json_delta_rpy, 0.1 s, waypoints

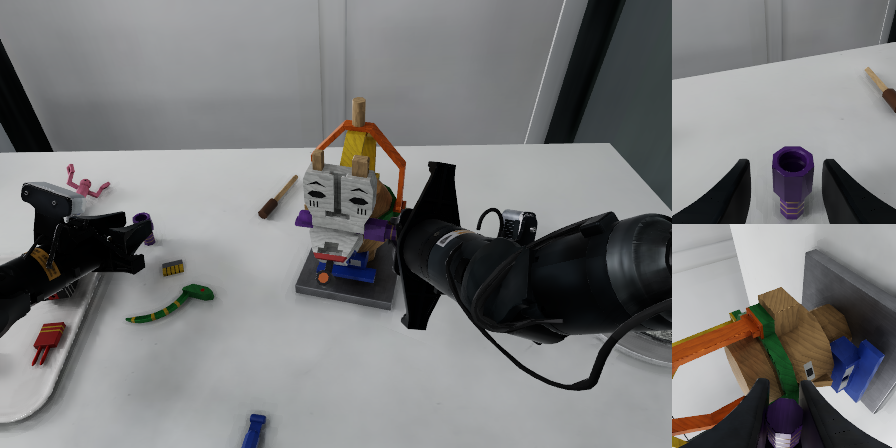R 386 -93 127, 84 23 -49, -53 17 -83, 15. L 503 277 47, 89 -40 -24, -41 -91 -1, 40. Camera -2 -21 470, 76 1 -65, 0 -100 -1

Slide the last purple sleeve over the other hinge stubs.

{"right": {"position": {"x": -0.2, "y": 5.8, "z": 2.2}, "rotation": {"roll": 0.2, "pitch": -0.2, "yaw": 0.9}, "grip": 0.00}, "left": {"position": {"x": 12.0, "y": -8.1, "z": -4.0}, "rotation": {"roll": 0.1, "pitch": 0.8, "yaw": 0.1}, "grip": 0.41}}
